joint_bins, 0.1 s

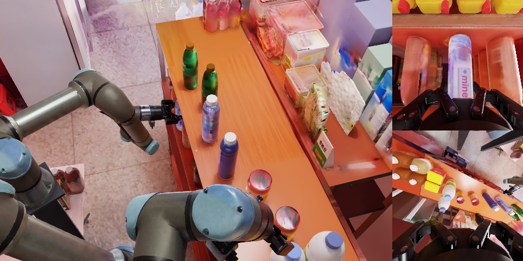R joints 45 -126 110 -96 -70 -40, 381 -365 805, 49 2 -87, 0 100 2, 88. L joints 102 11 64 -240 -124 10, 743 440 129, 90 -38 -22, 39 92 0, 71. Camera 79 -512 1539, 37 47 -80, 79 -62 0

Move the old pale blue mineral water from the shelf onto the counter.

128 128 128 128 128 128 255 128 126 131 127 128 128 88
